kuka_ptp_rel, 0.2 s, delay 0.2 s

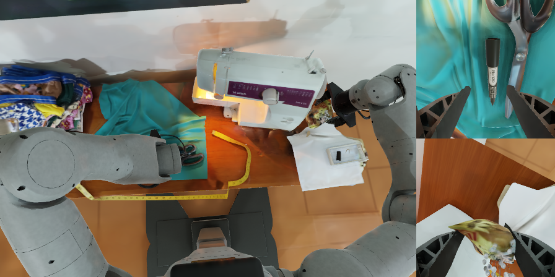R joints -41 -24 45 -72 175 26 -85, 439 -411 104, 9 25 -96, -90 -38 -18, 60. L joints 148 78 -113 -120 -97 38 18, 369 167 56, 32 22 -92, -94 -3 -33, 57. Camera 176 0 929, 24 -2 -97, -9 -100 0

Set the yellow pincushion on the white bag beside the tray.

R: PTP_REL {A1 -1.82, A2 2.60, A3 -0.05, A4 -3.80, A5 0.25, A6 0.31, A7 1.58}
R: GRIP(49.7)
L: GRIP(58.0)
